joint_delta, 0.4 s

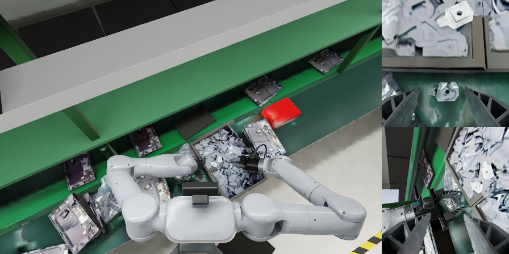R joints -33 5 -6 -116 134 34 13, 301 -187 194, 29 79 -54, -17 -51 -84, 38. L joints 32 -55 12 -106 -81 44 27, 310 -16 30, 19 -32 -93, -87 -50 0, 53. Camera -83 20 1292, 48 1 -88, 0 -100 -1

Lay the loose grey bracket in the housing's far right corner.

R500500500500500500500501 L493489525518500477493499
